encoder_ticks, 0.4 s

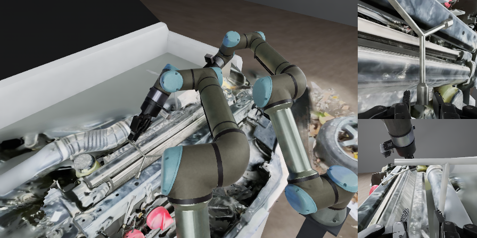R joints 62 -37 32 -21 -34 27, 728 -289 252, -6 97 -24, 100 4 -7, 34. L joints 51 -52 49 -59 -54 -61, 682 134 232, 6 70 -71, -26 70 67, 32. Camera -18 610 993, 53 -57 -63, -73 -69 0
2752,1625,2411,1812,1656,2355,34,2633,1460,2601,1379,1433,1358,32

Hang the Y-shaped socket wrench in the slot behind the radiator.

2752,1625,2411,1812,1656,2355,34,2636,1456,2613,1369,1435,1361,32
